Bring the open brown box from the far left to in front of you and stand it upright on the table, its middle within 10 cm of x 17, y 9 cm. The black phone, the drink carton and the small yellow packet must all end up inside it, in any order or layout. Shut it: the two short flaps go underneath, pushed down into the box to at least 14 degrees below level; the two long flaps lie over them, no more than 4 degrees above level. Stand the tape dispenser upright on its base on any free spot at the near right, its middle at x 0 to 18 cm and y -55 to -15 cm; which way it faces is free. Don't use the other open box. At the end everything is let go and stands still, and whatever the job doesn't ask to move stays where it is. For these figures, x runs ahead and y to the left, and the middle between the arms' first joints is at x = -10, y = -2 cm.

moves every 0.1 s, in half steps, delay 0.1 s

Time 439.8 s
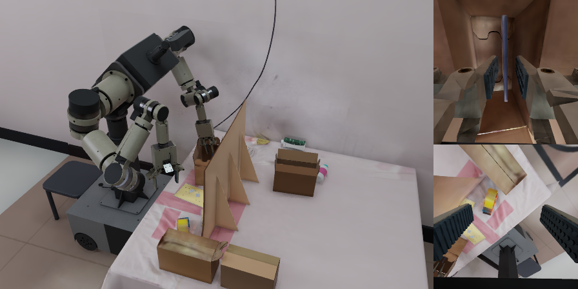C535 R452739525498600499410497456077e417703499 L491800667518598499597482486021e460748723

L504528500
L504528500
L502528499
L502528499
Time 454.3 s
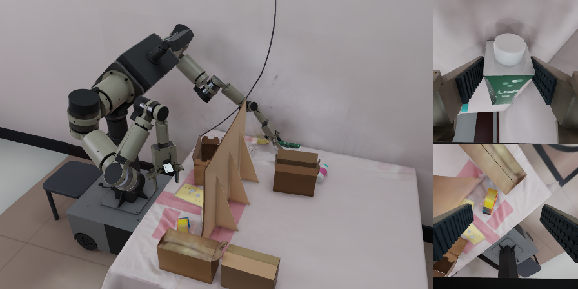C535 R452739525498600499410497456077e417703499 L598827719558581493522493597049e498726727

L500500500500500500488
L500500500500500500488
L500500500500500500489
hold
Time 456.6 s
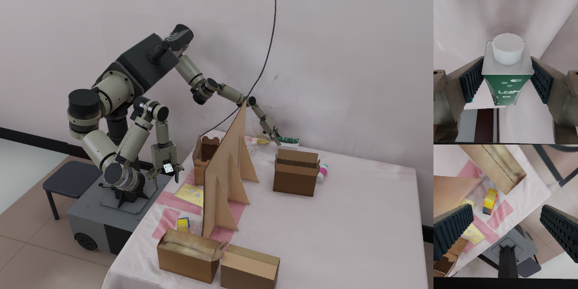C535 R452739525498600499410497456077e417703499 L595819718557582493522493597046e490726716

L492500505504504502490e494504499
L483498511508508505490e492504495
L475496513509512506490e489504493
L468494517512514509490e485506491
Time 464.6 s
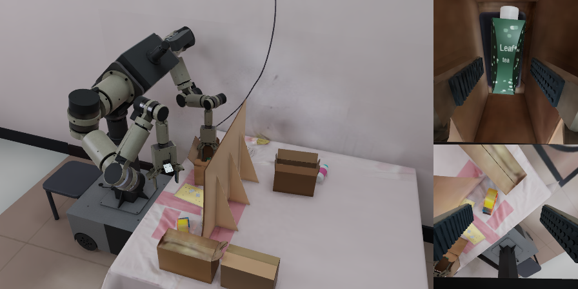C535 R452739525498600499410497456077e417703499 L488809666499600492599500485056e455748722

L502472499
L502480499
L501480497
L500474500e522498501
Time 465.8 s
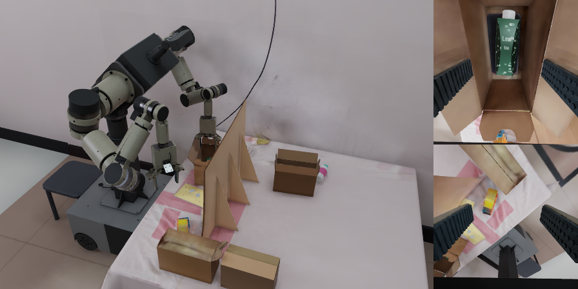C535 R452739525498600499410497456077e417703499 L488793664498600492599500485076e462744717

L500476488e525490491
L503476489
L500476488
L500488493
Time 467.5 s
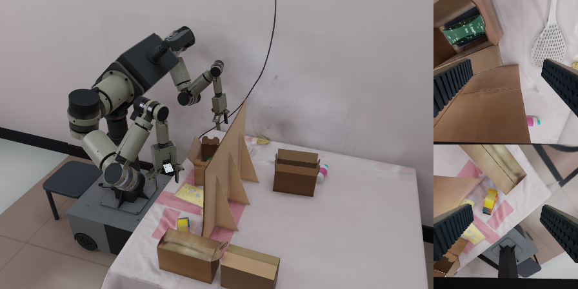C535 R452739525498600499410497456077e417703499 L508776690512599489547504588076e458743715

hold
hold
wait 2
L504502502502496499500e500500500
L521510511503486501500e504498500
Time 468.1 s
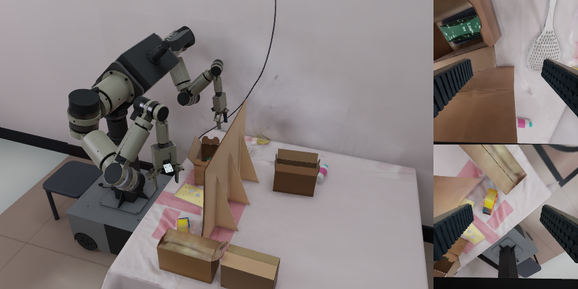C535 R452739525498600499410497456077e417703499 L509776692512599490542504591076e458742715

L541520524504474500500e512498500
L556530538507464500500e517496501
L569538551509456499500e523494500
L578546562511448498500e527494502
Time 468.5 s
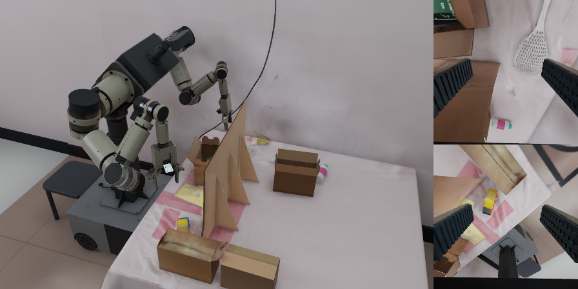C535 R452739525498600499410497456077e417703499 L519782698514599497521500598076e461742715

L580552573512444497500e532492502
L580554580514444496500e534490502
L578558584515444493500e537488503
L572560582515444491500e538488505
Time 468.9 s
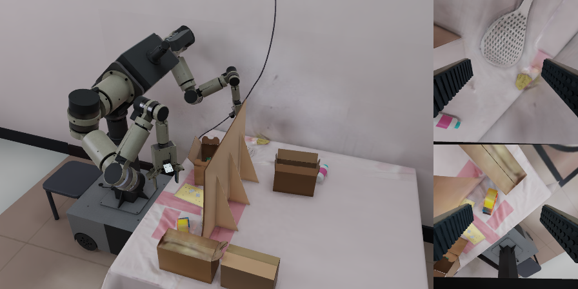C535 R452739525498600499410497456077e417703499 L539795717515598516473489596076e468739715

L565562578513448490500e538486505
L562560570511454488500e538484505
L556556557509460488500e539484506
L552552543505466485500e535486507
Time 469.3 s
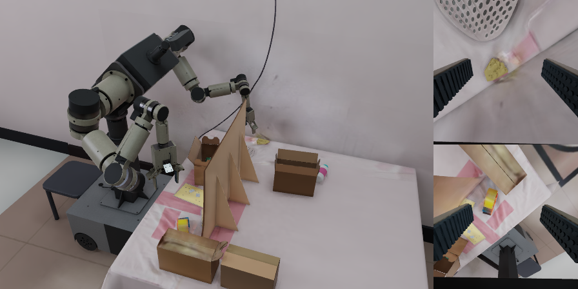C535 R452739525498600499410497456077e417703499 L553808733516594530439485578076e476737716

L548548529502472485500e532486506
L542544514500478486500e530486507
L539538502498482485500e528486506
L535532495496484486500e525488506
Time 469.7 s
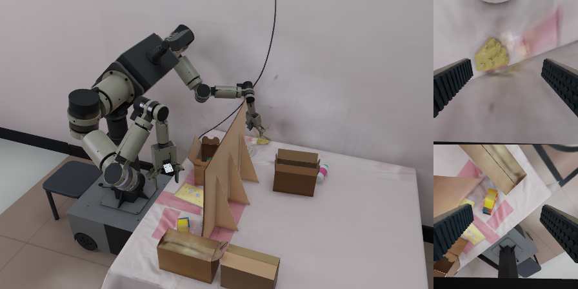C535 R452739525498600499410497456077e417703499 L561817737521592534426492567076e482734718

L529524489495488489500e522490505
L521516489496494493500e517492504
L512508493e508496502
L505504497e503498501
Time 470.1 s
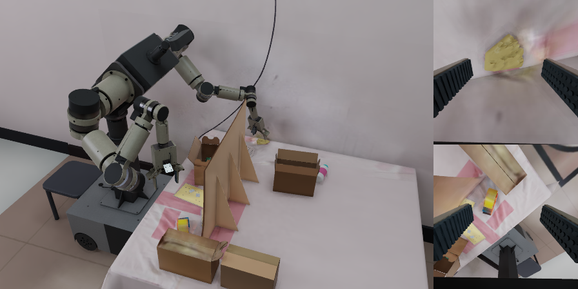C535 R452739525498600499410497456077e417703499 L567821735525591533421499561076e486732718

L502500499
hold
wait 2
L502512503499498498500
L507522507
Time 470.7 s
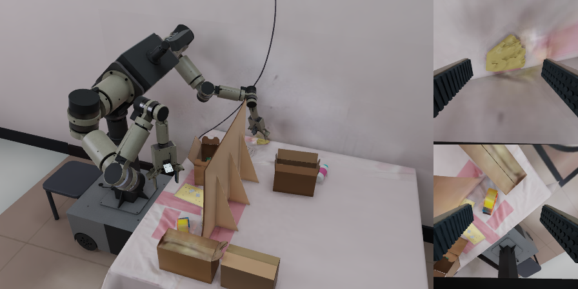C535 R452739525498600499410497456077e417703499 L568822735525591533421500561076e487732720

L506526510
L508524509
L508524509
L506522510
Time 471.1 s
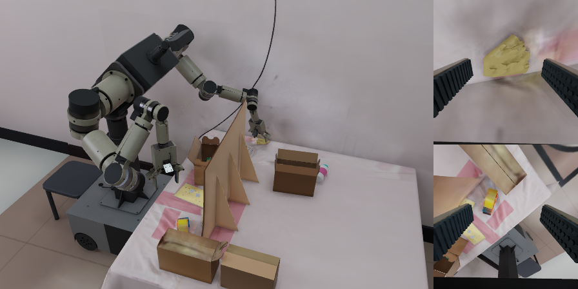C535 R452739525498600499410497456077e417703499 L569828736525591533421500561076e490732724

L505520508
L505518508
L505514508
L506512506
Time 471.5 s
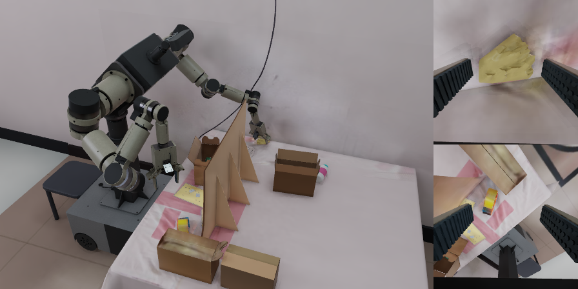C535 R452739525498600499410497456077e417703499 L570832738525591533421500561076e494731728

L504506502500500500495
L501500502500500500495
L500500500500500500492
L500502500500500500492
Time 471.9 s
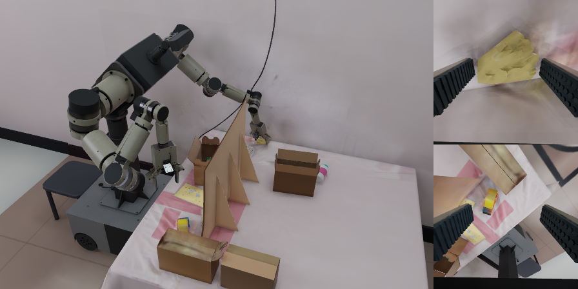C535 R452739525498600499410497456077e417703499 L570833738525591533421500561070e496730730

L498500501500498500492
L500500500500498500492
L500500500500500500492
L501500502500500500495
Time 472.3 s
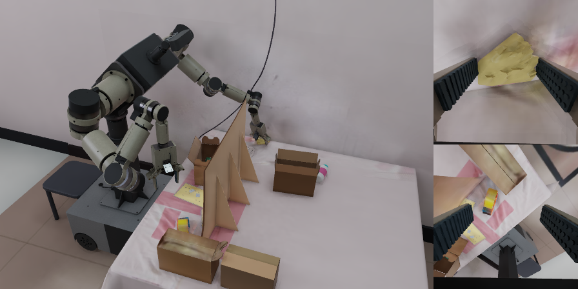C535 R452739525498600499410497456077e417703499 L571832739525591533420500560065e496730730

L497502499500500500492
L500500500500500500495
L499500498500500500495
L501488502500500500506
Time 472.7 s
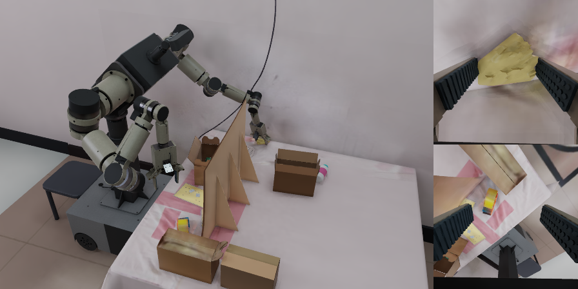C535 R452739525498600499410497456077e417703499 L571833738525591533420500560065e495731729

L500476500
L499472498
L499474498
L500474500
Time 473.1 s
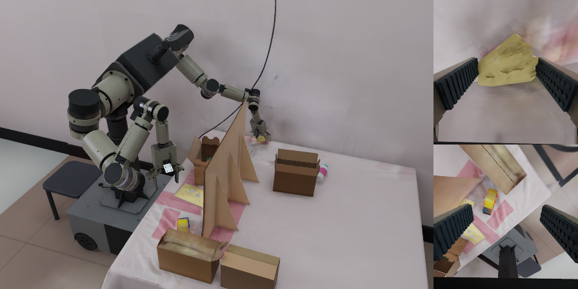C535 R452739525498600499410497456077e417703499 L571827738525591533420500560065e492731725

L500484500
L499496498
hold
hold
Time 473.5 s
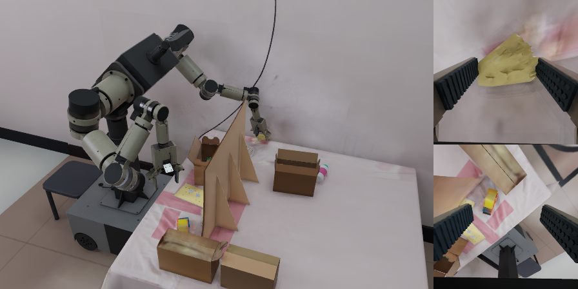C535 R452739525498600499410497456077e417703499 L571825738525591533420500560065e491731723

hold
L498498504e499500498
L491494508504500502500e493504497
L481490512506500506500e490506495
L475482513506502506500e479510489
L467474511507504507500e470514486
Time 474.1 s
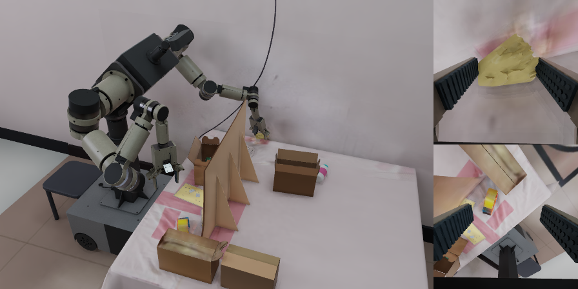C535 R452739525498600499410497456077e417703499 L567823741522591536421495561065e488733722

L461468505505504508500e467514485
L457460496504506510500e462514481
L452454483504510510500e457514480
L447448467498512508500e451516481
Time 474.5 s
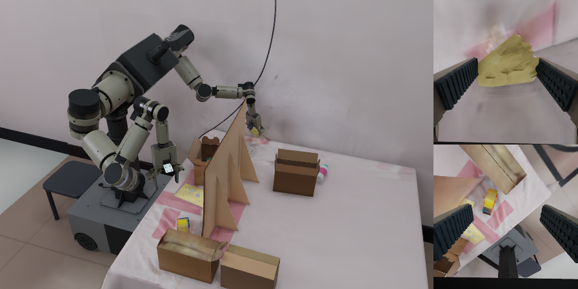C535 R452739525498600499410497456077e417703499 L558816740517591538424488564065e481735719

L443442453494516509500e448516481
L439438436492522505500e445514480
L434436421487526506500e442512482
L426434412484528505500e445508483
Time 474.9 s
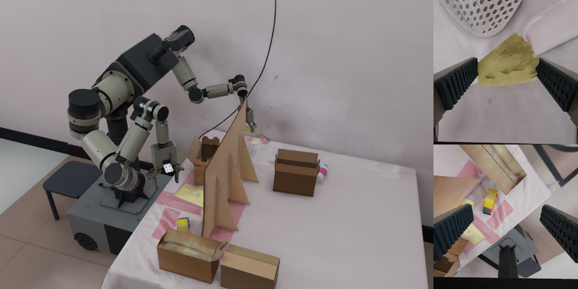C535 R452739525498600499410497456077e417703499 L543801726516594529436488576065e469738714

L421430403482532504500e443508484
L415430397479538504500e444506485
L412428399478540502500e445504487
L405428404478542499500e446502489
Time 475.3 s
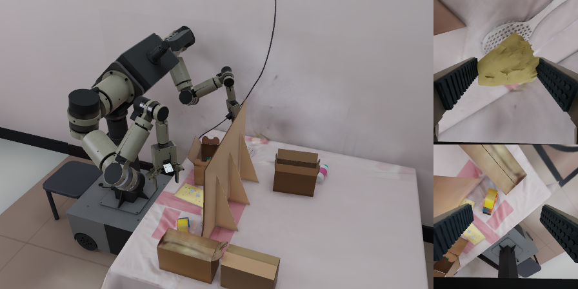C535 R452739525498600499410497456077e417703499 L527788707518598511457498590065e459740711

L405432411478542499500e449500489
L405436422480540498500e454498491
L412440434482536497500e461498494
L422450447485532498500e468498494
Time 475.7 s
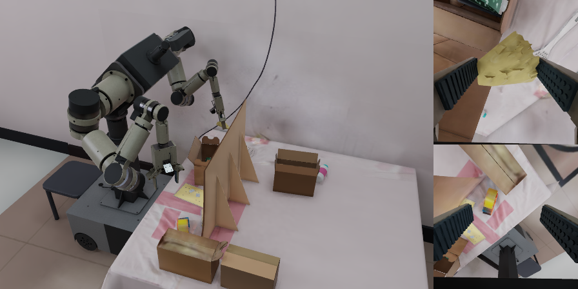C535 R452739525498600499410497456077e417703499 L504771687519597488489514598065e448739709

L435460460488528496500e474498495
L453470473491520496500e479498497
L473482486494512499500e489498497
L491494496e497498499
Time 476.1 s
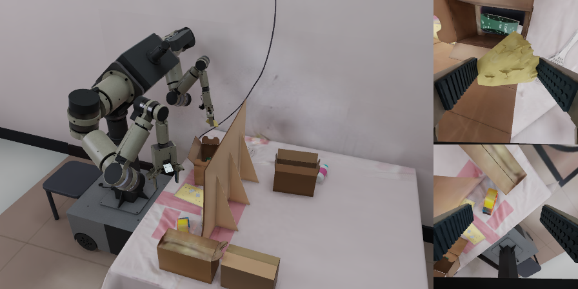C535 R452739525498600499410497456077e417703499 L494765681518596478505521598065e444739708

L499498498
hold
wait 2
L503500493e503502501
L510498475499506494500e510506505
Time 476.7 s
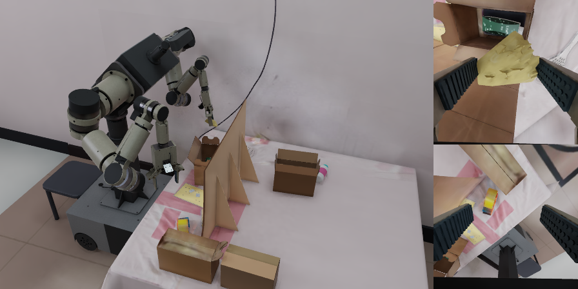C535 R452739525498600499410497456077e417703499 L494765680518596478506521598065e444739709

L519500451498514489500e522512512
L520504434499518487500e534514517
L514512421499522487500e541518521
L502528416499524491500e549518526
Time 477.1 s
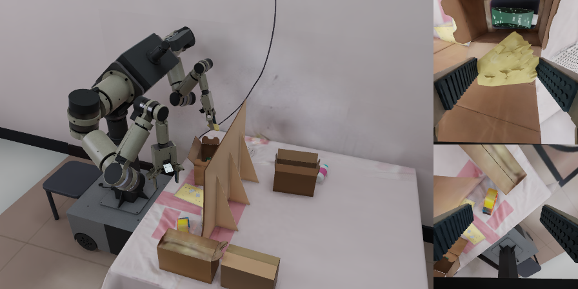C535 R452739525498600499410497456077e417703499 L497766666523594473521522595065e451742712

L489546422502522496500e557518531
L480568437507518503500e562514532
L473586460510512508500e564512535
L473600486514504515500e565508537
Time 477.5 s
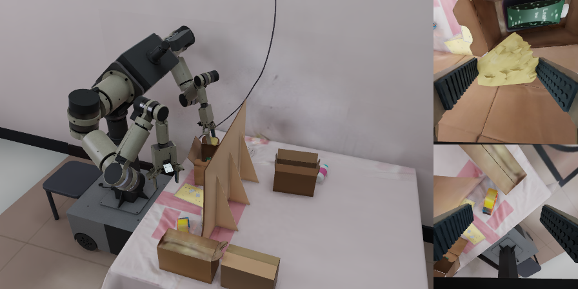C535 R452739525498600499410497456077e417703499 L492780651517595473533520592065e463745719

L477604509516496518500e563504536
L487600529517490520500e558500537
L495590541517484520500e552498534
L502574541515482517500e543496528
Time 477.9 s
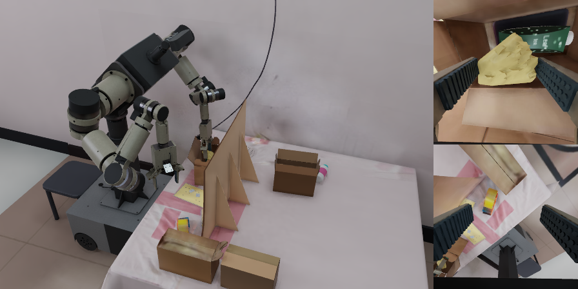C535 R452739525498600499410497456077e417703499 L488801656504599486524513596064e475745726

L506554536512486511500e532496520
L506530525508490505506e517498513
L504510510e506500506
hold
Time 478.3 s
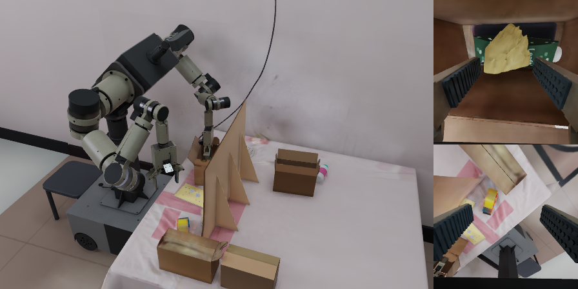C535 R452739525498600499410497456077e417703499 L489809661499600492516508598059e480745729

L500500500500500500506
hold
hold
L500500500500500500506
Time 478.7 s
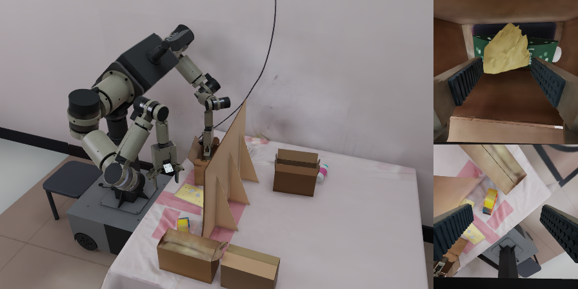C535 R452739525498600499410497456077e417703499 L489809661499600492516508598056e480745729

hold
hold
L500500500500500500506
hold
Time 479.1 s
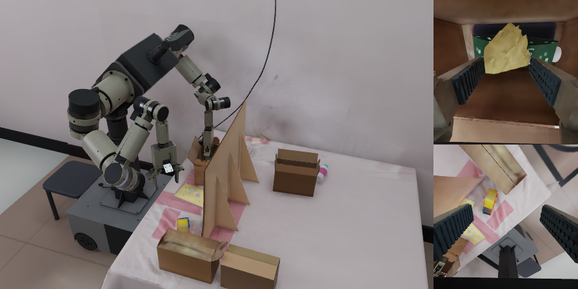C535 R452739525498600499410497456077e417703499 L489809661499600492516508598052e480745729

hold
L500500500500500500506
hold
hold
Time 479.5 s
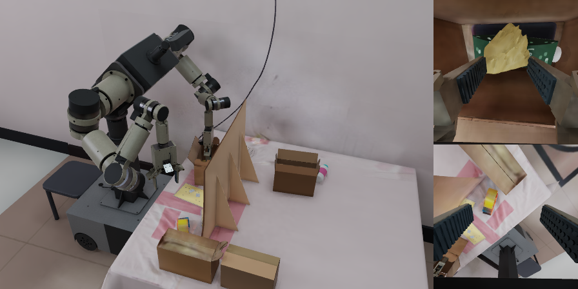C535 R452739525498600499410497456077e417703499 L489809661499600492516508598048e480745729

L500500500500500500506
hold
hold
L500500500500500500506
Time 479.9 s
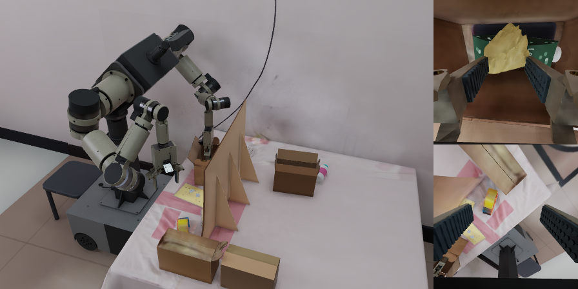C535 R452739525498600499410497456077e417703499 L489809661499600492516508598044e480745729

hold
hold
L500500500500500500506
hold
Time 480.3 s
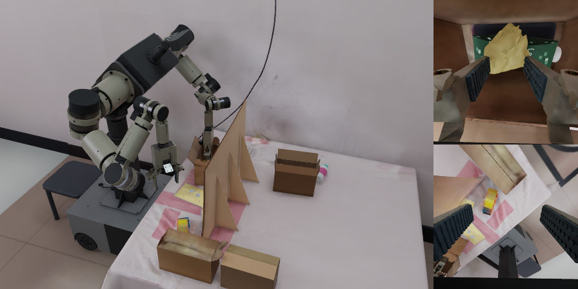C535 R452739525498600499410497456077e417703499 L489809661499600492516508598040e480745729

hold
L500500500500500500506
hold
hold
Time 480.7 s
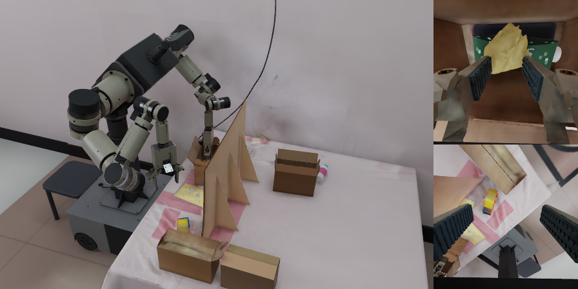C535 R452739525498600499410497456077e417703499 L489809661499600492516508598036e480745729

L500500500500500500506
hold
hold
hold
